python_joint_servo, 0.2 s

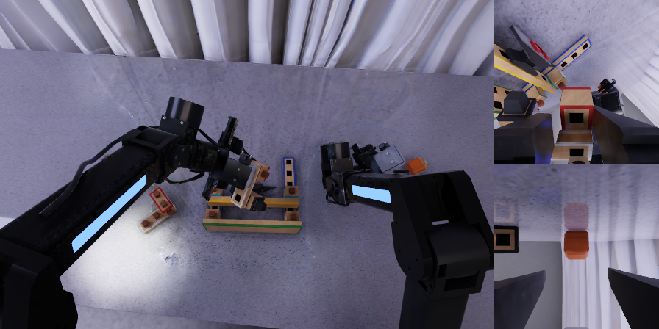R joints 8 134 69 5 72 59, 441 -353 53, 29 -91 -29, 95 30 0, 64. L joints -18 114 80 -27 41 97, 406 9 154, 15 -72 -68, 77 -34 54, 31. Camera 150 -6 709, 42 3 -91, 2 -100 -2
right.servo_j([0.134, 2.336, 1.200, 0.084, 1.251, 1.024])
right.gripper.move(0.064)
left.servo_j([-0.309, 1.997, 1.403, -0.479, 0.716, 1.695])
left.gripper.move(0.031)

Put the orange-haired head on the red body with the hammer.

right.servo_j([0.110, 2.348, 1.193, 0.167, 1.237, 0.958])
left.gripper.move(0.017)
